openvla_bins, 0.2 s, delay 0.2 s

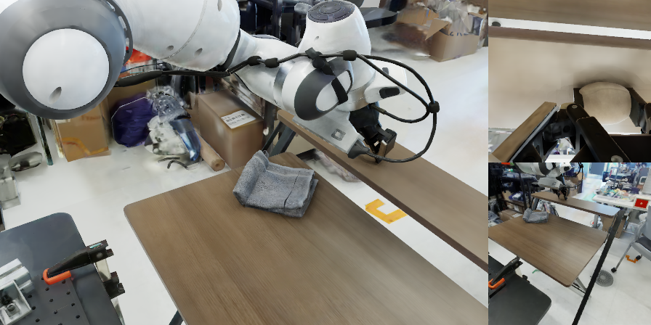R 252 -22 902, 36 59 72, -59 -45 67, 46. Camera 625, 0 -83 -55

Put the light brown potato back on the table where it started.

111 112 111 128 128 128 14
